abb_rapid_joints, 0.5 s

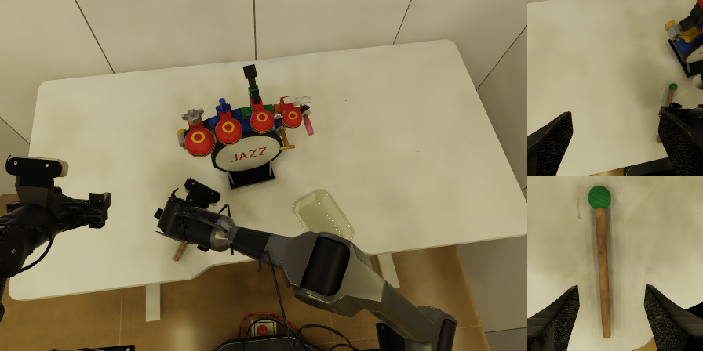R joints 63 135 -112 -10 64 94, 260 127 43, 21 6 -98, -48 -86 -16, 62. L joints -8 54 -55 0 55 0, 260 277 263, 61 -8 -79, -14 -99 -1, 80. Camera -7 -15 868, 43 -3 -90, -7 -100 -1
T_ROB_R: MoveAbsJ [63.0,135.1,-112.3,-10.5,64.1,94.2], vmax, fine, tool0;
T_ROB_R: g_MoveTo 61.8;
T_ROB_L: MoveAbsJ [-7.6,54.5,-55.1,-0.4,55.2,0.5], vmax, fine, tool0;
T_ROB_L: g_MoveTo 79.9;

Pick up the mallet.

T_ROB_R: MoveAbsJ [63.7,104.5,-79.0,-18.7,54.5,87.8], vmax, fine, tool0;
T_ROB_R: g_MoveTo 69.5;
T_ROB_L: g_MoveTo 80.4;
